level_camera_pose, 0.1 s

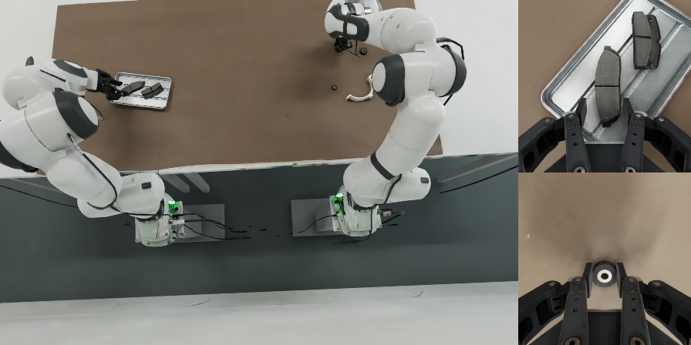R 328 1146 833, -1 100 0, -28 0 96, 30. L -574 1129 629, 42 87 27, 52 1 -86, 50. Camera 1162, -1 97 24, 100 1 0
R582787458499600500472500596030 L357782407542587527552501414050

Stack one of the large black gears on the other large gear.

R582786458500600499472501596000 L355771401543587526551500414050
